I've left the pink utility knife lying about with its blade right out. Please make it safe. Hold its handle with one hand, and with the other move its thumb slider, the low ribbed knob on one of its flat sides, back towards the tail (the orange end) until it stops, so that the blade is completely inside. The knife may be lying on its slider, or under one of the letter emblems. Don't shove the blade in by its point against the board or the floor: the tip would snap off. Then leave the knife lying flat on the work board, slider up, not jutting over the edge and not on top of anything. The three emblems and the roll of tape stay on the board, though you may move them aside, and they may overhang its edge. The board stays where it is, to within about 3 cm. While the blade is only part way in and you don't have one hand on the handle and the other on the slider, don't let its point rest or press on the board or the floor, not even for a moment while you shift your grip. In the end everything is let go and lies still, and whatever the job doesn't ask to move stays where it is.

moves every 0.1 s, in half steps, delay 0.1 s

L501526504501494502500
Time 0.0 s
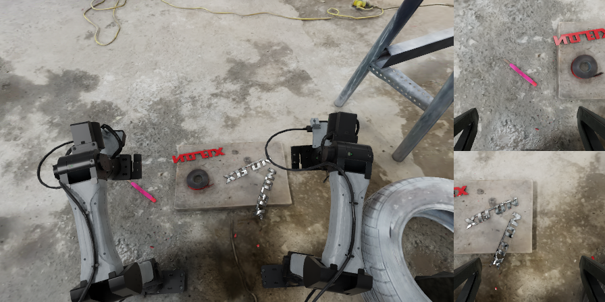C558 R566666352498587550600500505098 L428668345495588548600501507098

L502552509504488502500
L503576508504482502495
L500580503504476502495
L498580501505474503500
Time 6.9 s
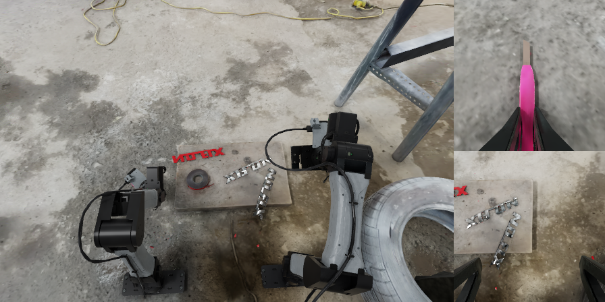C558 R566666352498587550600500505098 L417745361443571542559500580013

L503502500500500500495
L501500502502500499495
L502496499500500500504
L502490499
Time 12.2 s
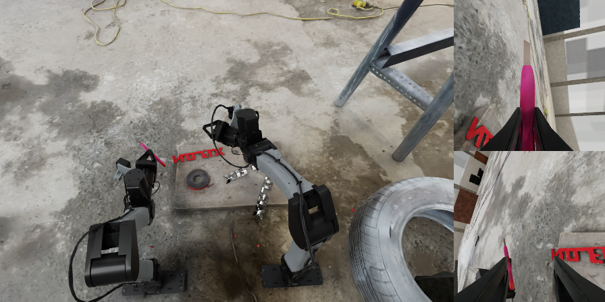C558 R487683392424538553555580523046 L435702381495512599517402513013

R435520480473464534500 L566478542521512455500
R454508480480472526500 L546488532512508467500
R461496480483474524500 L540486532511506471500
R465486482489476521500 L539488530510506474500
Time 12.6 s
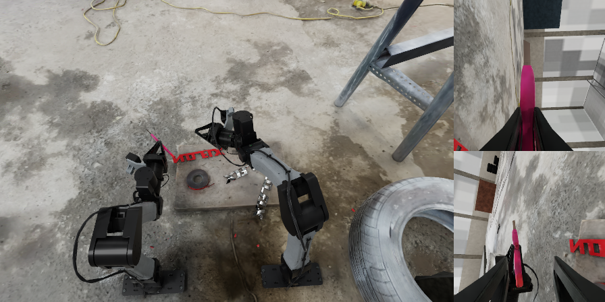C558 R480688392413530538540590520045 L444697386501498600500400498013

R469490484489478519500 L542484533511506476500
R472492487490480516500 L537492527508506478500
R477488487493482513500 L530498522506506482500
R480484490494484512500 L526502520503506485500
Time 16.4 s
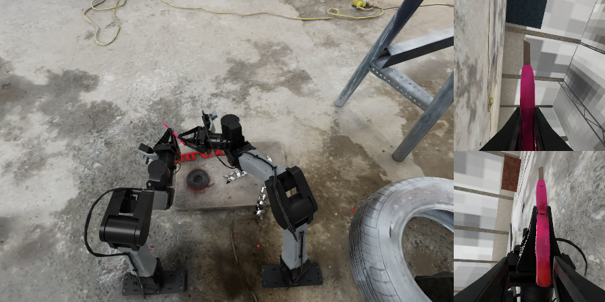C558 R465685383402515516518596521045 L454689395503483599480403484013

R505524496495506497500
R509522498495506497500
R509522498495506497500
R509522498495506497500
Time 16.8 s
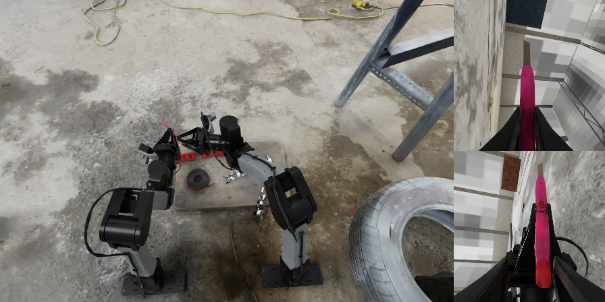C558 R464686382402515516518596521045 L454689395503483599480403484013

R509522498493506495500
R507514499495504497494
R504504499499504498494
R504500499500502500488
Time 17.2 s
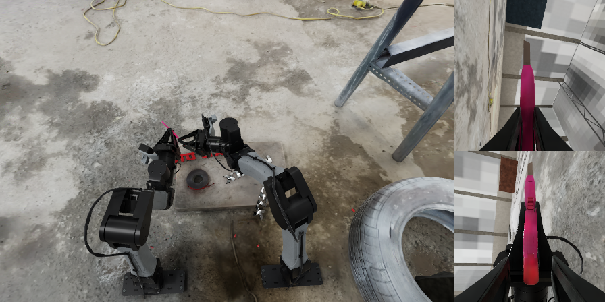C558 R465689382403517518520596518041 L454689395503483599480403484013

R503496498500500500488
R502490499501500502488
R502488499503500500488
R502490499503500500488
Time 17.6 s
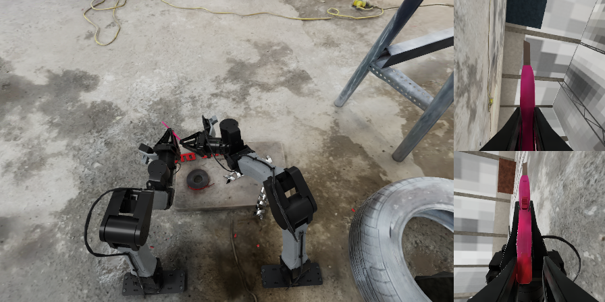C558 R465690382403518518521596517024 L454689395503483599480403484013

R502490499503500500489
R500494500503500500491
R500496500500500500493
R500496500500500500493
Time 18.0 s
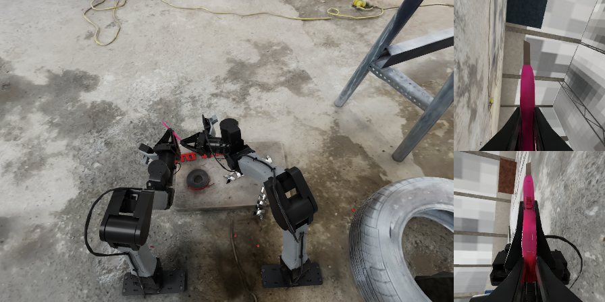C558 R465689382403517518520596517012 L454690395503483599480403484013

R500496500501500502495
R500496500503500500504
hold
hold
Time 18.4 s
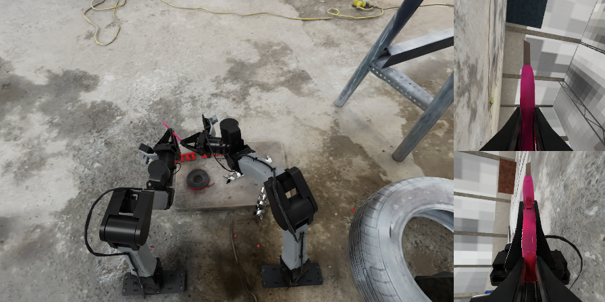C558 R465689382403517518521596517012 L454690395503483599480403484013

hold
hold
R500498500 L500498500500500500519
R500500500500500500500 L500500500500500500519
L486500486500500500511
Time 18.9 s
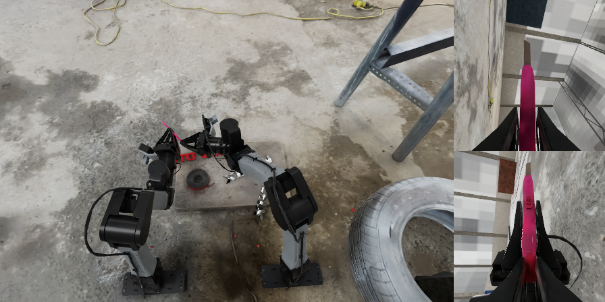C558 R465689382403517518521596517012 L454690395503483599480403484025

L472502471497500500500
R504502502506496498500 L467510458482504499500
R509504505513492494500 L470518450466508499500
R518512506527484489500 L490516455462512497500
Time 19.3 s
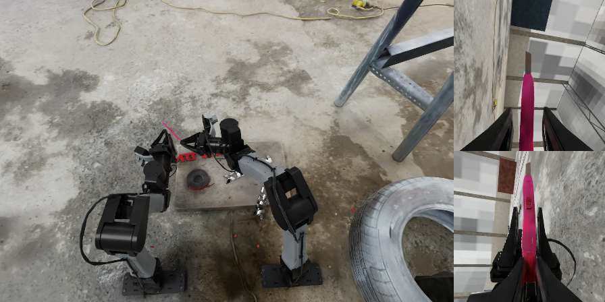C558 R466690382403518518522596519012 L449691392501491600481402491031

R525512509536478487500 L506514462463514496500
R532512515546472487500 L517524474461516495500
R534520517549470487500 L521520481461514495500
R531532514551468488500 L525504490465512494500
